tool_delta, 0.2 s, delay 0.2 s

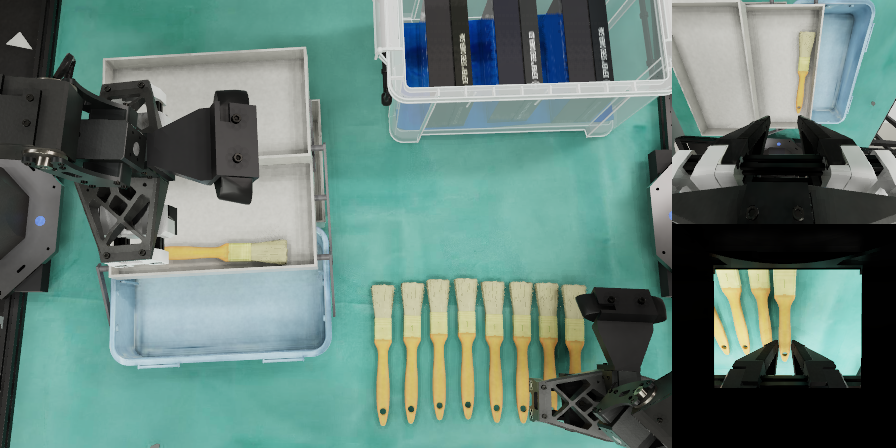R 268 778 -67, -2 100 -1, 100 2 -4, 13. L -177 582 138, 7 100 0, 6 0 -100, 35. Camera 799, -2 98 18, 100 2 0

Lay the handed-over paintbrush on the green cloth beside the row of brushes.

R504506502498502499487 L500500500500500500501
